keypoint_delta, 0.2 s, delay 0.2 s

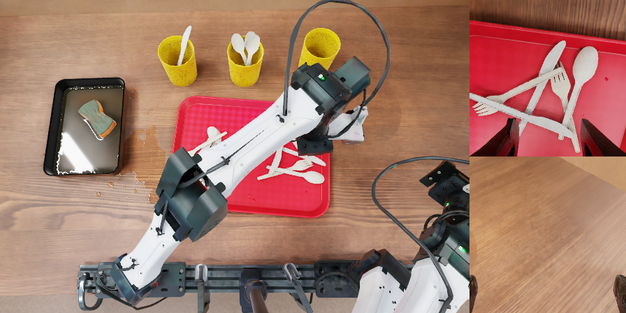R 465 625 145, 58 51 64, 74 0 -67, 95. L 165 657 233, 18 98 1, 5 0 -100, 45. Camera 790, -1 96 29, 100 1 0

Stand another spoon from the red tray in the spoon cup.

R500500500499500500500500501 L542534468452503491478504499
